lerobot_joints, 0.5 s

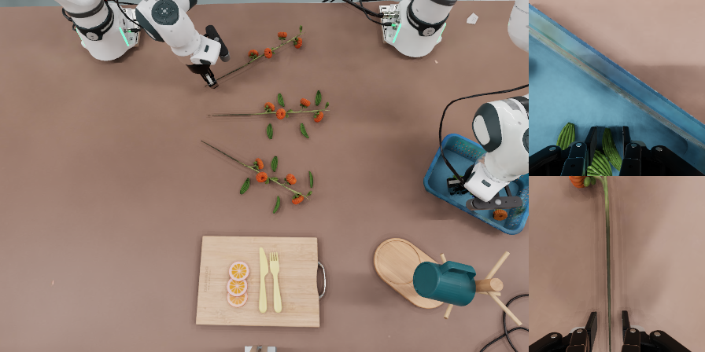R joints 26 15 38 -160 18 179 -73, 149 -162 16, -10 17 -98, 88 48 0, 31. L joints -4 27 9 -127 -7 153 8, 537 586 18, -2 0 -100, 4 -100 0, 31. Camera 862 41 1059, -34 -2 -94, 0 100 -2
{"right_j1.pos": 26.4, "right_j2.pos": 14.5, "right_j3.pos": 37.6, "right_j4.pos": -160.4, "right_j5.pos": 17.5, "right_j6.pos": 179.2, "right_j7.pos": -73.1, "right_grip.pos": 34, "left_j1.pos": -3.9, "left_j2.pos": 26.6, "left_j3.pos": 9.1, "left_j4.pos": -127.4, "left_j5.pos": -7.2, "left_j6.pos": 153.3, "left_j7.pos": 8.2, "left_grip.pos": 35}

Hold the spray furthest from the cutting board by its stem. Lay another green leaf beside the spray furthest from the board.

{"right_j1.pos": 26.4, "right_j2.pos": 14.5, "right_j3.pos": 37.6, "right_j4.pos": -160.6, "right_j5.pos": 17.5, "right_j6.pos": 179.3, "right_j7.pos": -73.1, "right_grip.pos": 34, "left_j1.pos": -4.1, "left_j2.pos": 26.7, "left_j3.pos": 9.2, "left_j4.pos": -127.6, "left_j5.pos": -7.1, "left_j6.pos": 154.5, "left_j7.pos": 7.4, "left_grip.pos": 36}
